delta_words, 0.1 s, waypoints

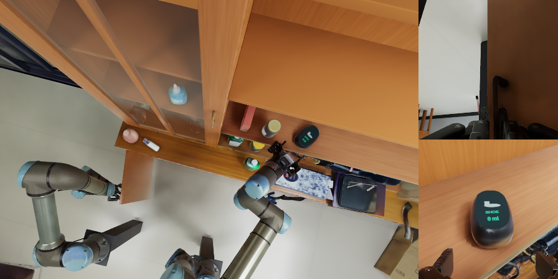R 352 1091 155, 63 60 50, 62 0 -78, 87. L -540 1726 -63, 67 53 -52, 61 0 79, 12. Camera 1919, 0 98 18, 100 0 0

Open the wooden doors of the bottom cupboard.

R right 0 tipaway 0 open 1 L right 1 down 1 near 1 tipaway 0 open 4
